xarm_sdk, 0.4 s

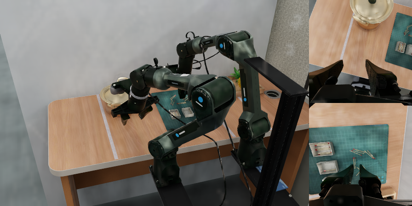R 375 -39 42, 8 1 -100, 99 -13 8, 14. L 168 219 112, 37 10 -92, 27 -96 0, 60. Camera -690 379 734, 81 -23 -54, -27 -96 0
right.set_servo_cartesian([374.6, -38.7, 42.4, 175.3, -1.3, 82.5])
right.set_gripper_position(119)
left.set_servo_cartesian([167.6, 218.8, 111.5, 179.9, -22.9, 15.8])
left.set_gripper_position(512)

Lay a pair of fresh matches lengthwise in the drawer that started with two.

right.set_servo_cartesian([372.2, -33.6, 28.0, 178.3, -0.8, 84.3])
left.set_servo_cartesian([167.5, 218.8, 111.7, 180.0, -22.8, 15.7])
left.set_gripper_position(513)
